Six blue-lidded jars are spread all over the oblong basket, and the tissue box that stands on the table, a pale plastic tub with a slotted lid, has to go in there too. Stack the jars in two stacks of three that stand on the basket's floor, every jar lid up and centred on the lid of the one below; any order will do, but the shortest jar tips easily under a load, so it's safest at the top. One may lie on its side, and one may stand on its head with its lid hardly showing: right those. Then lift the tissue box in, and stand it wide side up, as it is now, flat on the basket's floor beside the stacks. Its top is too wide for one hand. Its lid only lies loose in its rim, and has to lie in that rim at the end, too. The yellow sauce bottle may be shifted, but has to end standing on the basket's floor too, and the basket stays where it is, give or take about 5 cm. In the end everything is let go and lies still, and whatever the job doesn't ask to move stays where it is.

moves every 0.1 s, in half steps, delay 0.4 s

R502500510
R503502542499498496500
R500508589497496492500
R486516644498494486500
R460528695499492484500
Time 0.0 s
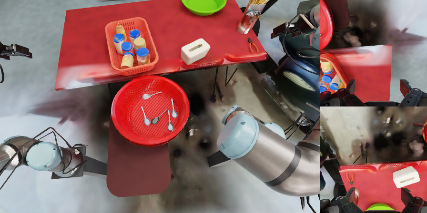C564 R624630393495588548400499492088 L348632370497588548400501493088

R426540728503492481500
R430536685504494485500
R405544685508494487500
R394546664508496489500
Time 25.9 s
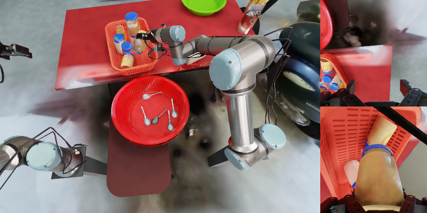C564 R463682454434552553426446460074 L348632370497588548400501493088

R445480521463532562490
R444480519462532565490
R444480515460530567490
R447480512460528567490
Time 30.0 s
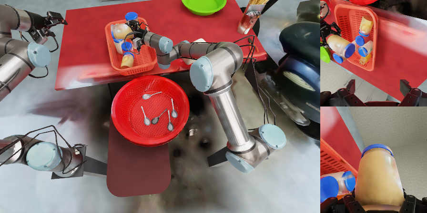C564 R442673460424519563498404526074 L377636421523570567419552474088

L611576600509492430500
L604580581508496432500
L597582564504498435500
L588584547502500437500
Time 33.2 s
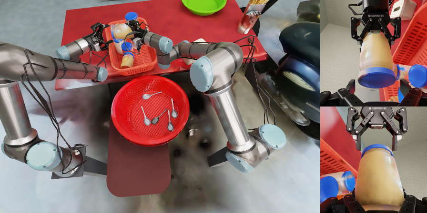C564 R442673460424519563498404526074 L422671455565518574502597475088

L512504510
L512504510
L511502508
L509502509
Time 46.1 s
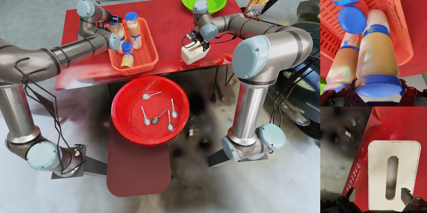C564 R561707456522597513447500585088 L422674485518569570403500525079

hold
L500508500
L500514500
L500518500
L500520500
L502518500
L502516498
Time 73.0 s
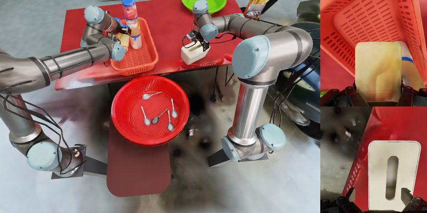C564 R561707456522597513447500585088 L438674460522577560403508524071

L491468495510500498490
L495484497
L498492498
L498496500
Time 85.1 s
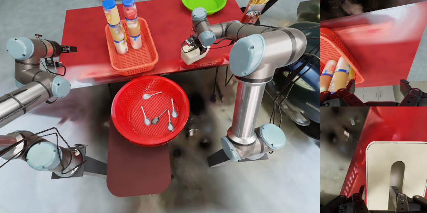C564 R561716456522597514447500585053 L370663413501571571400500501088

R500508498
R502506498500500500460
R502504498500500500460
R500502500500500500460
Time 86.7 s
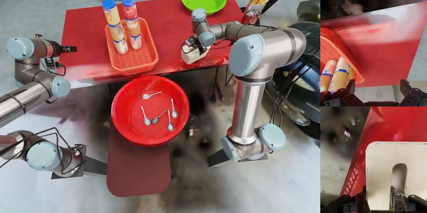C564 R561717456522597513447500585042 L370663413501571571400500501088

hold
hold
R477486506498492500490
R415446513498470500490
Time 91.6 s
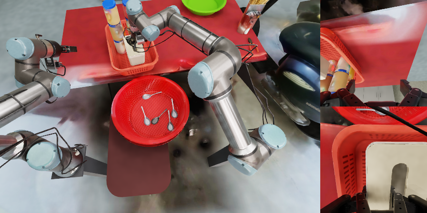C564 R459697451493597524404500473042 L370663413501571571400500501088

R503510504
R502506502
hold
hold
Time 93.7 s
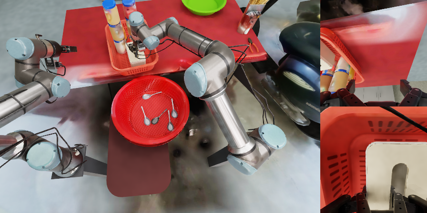C564 R458715456493597525404500473042 L370663413501571571400500501088

R500512500500500500511
R500512500500500498511
R500510500500500498511
R500508500500500498511
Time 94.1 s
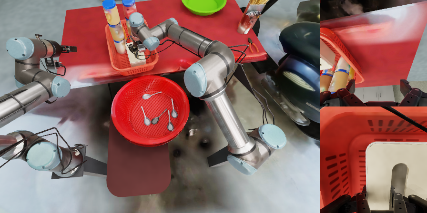C564 R458716456493597525404500473042 L370663413501571571400500501088

R500504498
R500490498
R500476498
R500464500
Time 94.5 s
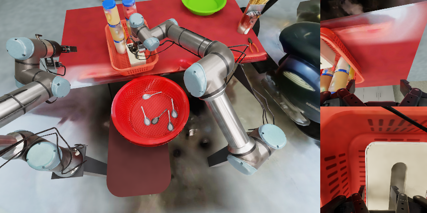C564 R458717456493597525404500473054 L370663413501571571400500501088

R500454500
R498444500
R498440500
R498440500
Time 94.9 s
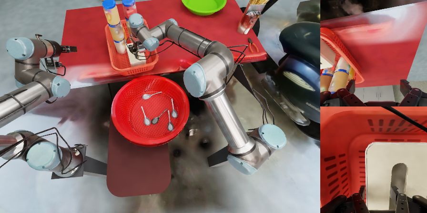C564 R458717455494597524404501473053 L370663413501571571400500501088

R500446500
R500446500500500502535
R500446500500500502535
R500444502500500502535
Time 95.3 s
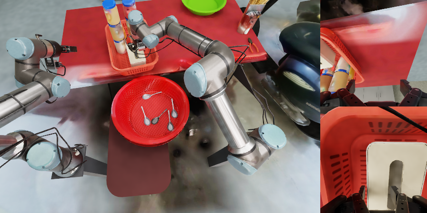C564 R458712455494597524404501473053 L370663413501571571400500501088

R500442502500500502535
R500440502500500502526
R500440502500500502512
R500440502
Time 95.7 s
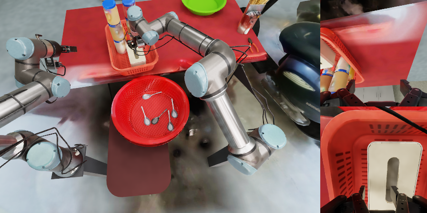C564 R458707455494597524404501473058 L370663413501571571400500501088

R500446502
R502458502
R502470502
R502478502
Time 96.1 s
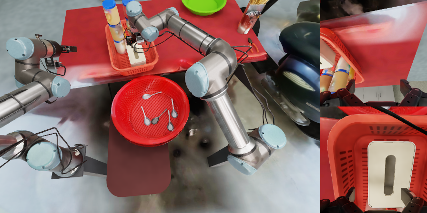C564 R458702455494597524404501473088 L370663413501571571400500501088

R502484502
R502486502
R500490502
R500492502
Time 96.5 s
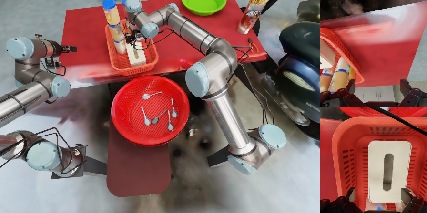C564 R458697455494597524404500473088 L370663413501571571400500501088

R500496502
hold
hold
hold
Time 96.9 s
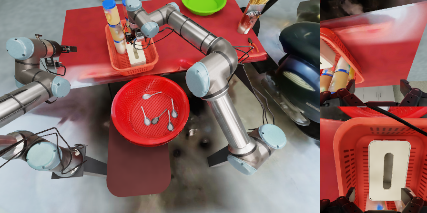C564 R458696455493597524404500473088 L370663413501571571400500501088

hold
hold
hold
hold
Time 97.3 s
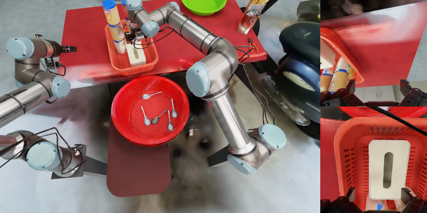C564 R458695456493597524404500473088 L370663413501571571400500501088

hold
hold
hold
hold
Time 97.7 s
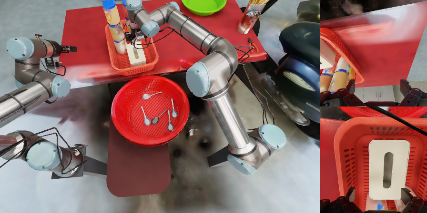C564 R458695456493597524404500473088 L370663413501571571400500501088

hold
hold
hold
hold
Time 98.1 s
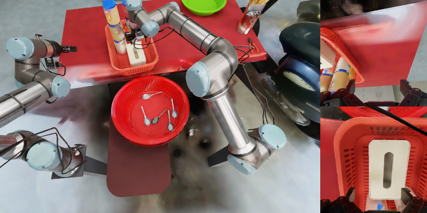C564 R458695456493597524404500473088 L370663413501571571400500501088

done
